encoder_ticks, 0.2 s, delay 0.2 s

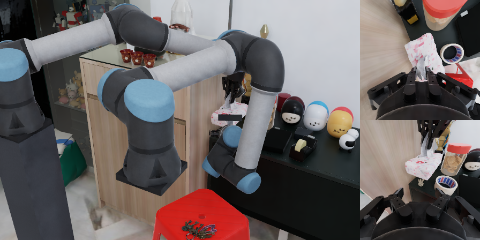R joints -206 -6 108 -240 -44 -33, 619 -210 242, 78 41 -47, 46 -89 -1, 85. L joints -219 -12 33 -105 -81 -14, 778 -156 325, 3 18 -98, -43 -89 -18, 21. Camera -674 -705 1048, 77 43 -48, 48 -87 0
-296,1979,3273,-677,1542,1678,85,-445,1909,2421,849,1132,1889,21

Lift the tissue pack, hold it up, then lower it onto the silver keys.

-296,1979,3273,-678,1542,1678,85,-447,1929,2418,837,1138,1887,0
